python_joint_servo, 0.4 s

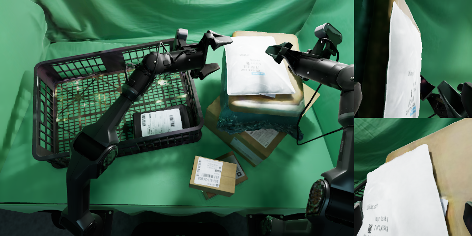R joints -17 94 -93 45 56 -12, 457 -287 322, 71 40 -57, -2 -81 -59, 100. L joints -31 123 -125 -59 40 -27, 472 -110 315, 39 -89 -24, 13 -20 97, 100. Camera 13 -10 886, 40 3 -92, 4 -100 -2
right.servo_j([-0.289, 1.646, -1.628, 0.780, 0.981, -0.216])
right.gripper.move(0.100)
left.servo_j([-0.536, 2.155, -2.178, -1.034, 0.697, -0.473])
left.gripper.move(0.100)

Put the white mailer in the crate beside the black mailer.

right.servo_j([-0.288, 1.657, -1.627, 0.782, 0.976, -0.226])
left.servo_j([-0.538, 2.158, -2.183, -1.027, 0.681, -0.470])
